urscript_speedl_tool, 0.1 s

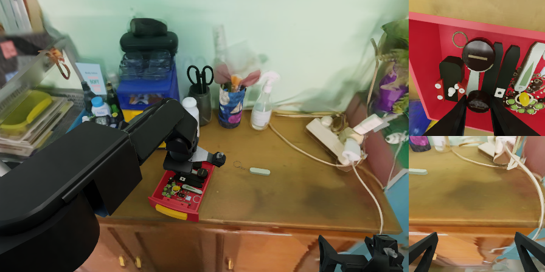R 306 536 191, 4 39 92, 100 0 -4, 99. L -65 520 381, -9 98 17, -21 15 -97, 29. Camera 550, 0 72 69, 100 1 0

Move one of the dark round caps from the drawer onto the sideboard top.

speedl(in_tool([0.000, 0.000, 0.000, 0.00, 0.00, 0.00]), a=5) # right
rq_move(2) # right
speedl(in_tool([0.000, 0.000, 0.000, 0.00, 0.00, 0.00]), a=5) # left
rq_move(255) # left
